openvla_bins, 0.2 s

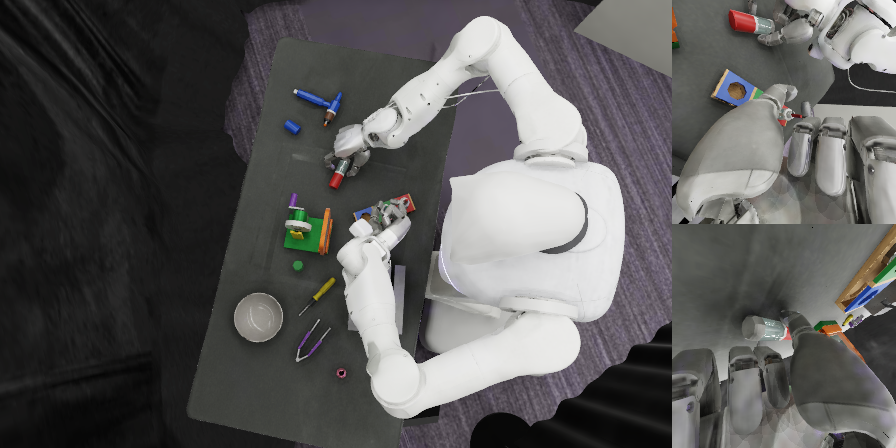R 17 -165 1453, -15 50 85, 91 41 -8, 41, tips -53 -64 200, -52 -115 198, -28 -72 101, -7 -73 95, 13 -82 86. L 138 -57 1305, -11 -85 51, 98 -17 -8, 18, tips -45 76 193, -45 102 192, -26 75 101, -7 77 96, 12 80 85. Camera 1402, 0 -21 -98

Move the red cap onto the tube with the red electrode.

132 119 130 129 129 127 119 128 128 128 128 128 128 128 128 128 128 128 128 128 128 128 128 128 128 128 128 128 53 128 128 128 128 128 128 128 128 128 128 128 128 128 128 128
